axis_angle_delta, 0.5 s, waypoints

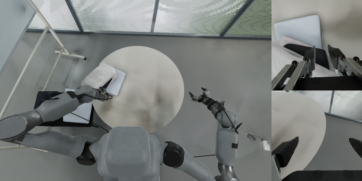R 415 -463 164, 76 30 -58, 37 -93 0, 100. L 393 209 109, 33 -12 -94, -87 34 -35, 26. Camera 64 -20 1186, 31 -1 -95, 2 -100 1

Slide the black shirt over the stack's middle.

left position: 0.5 3.6 0.8; rotation: -0.28 -0.42 0.86 3.1; gripper: 2.7
